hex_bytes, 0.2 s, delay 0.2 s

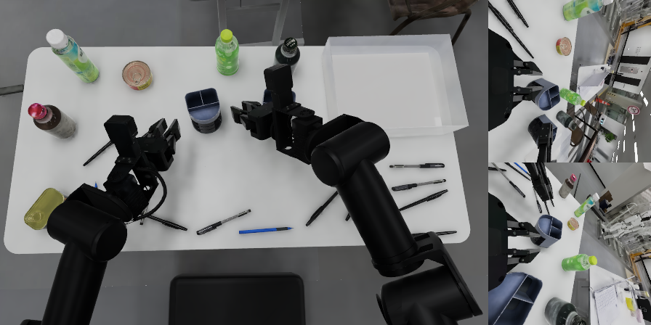R 14 724 292, -58 65 50, 80 31 52, 27. L -155 725 249, 25 51 82, 96 -26 -13, 26. Camera 847, 3 98 22, 100 -3 0

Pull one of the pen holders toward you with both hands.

800800800800800800C0B80E8098027F18027F4C19
